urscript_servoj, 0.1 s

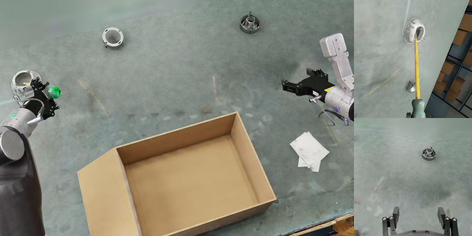R joints 27 54 -8 -101 60 60 -3, 570 -337 169, 79 20 -58, 24 -97 0, 69. L joints -39 21 -2 -92 -128 -14 73, 622 296 194, 81 -20 -56, 59 32 74, 26. Camera 123 60 967, 44 -8 -90, -17 -99 0
servoj([0.4669, 0.9440, -0.1325, -1.7541, 1.0543, 1.0542, -0.0450]) # right
rq_move(0) # right
servoj([-0.6751, 0.3696, -0.0427, -1.5997, -2.2346, -0.2389, 1.2749]) # left
rq_move(161) # left

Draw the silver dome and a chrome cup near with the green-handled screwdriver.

servoj([-0.5794, 0.3972, -0.0428, -1.7651, -2.2555, -0.3459, 1.3136]) # left
rq_move(255) # left
